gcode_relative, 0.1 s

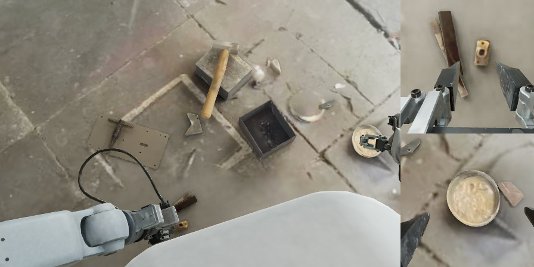R 243 -536 96, 37 -18 -91, -43 -90 0, 101. L 211 65 71, 1 -40 -92, -100 -1 0, 39. Camera 94 21 1195, 28 -9 -96, -31 -95 0

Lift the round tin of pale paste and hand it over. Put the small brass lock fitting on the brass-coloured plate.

T1 G91 G1 X0.0 Y0.0 Z0.0 A0.0 B0.0 C0.0 S101.4
T2 G91 G1 X-3.5 Y0.4 Z-0.6 A0.3 B0.1 C-0.6 S40.4
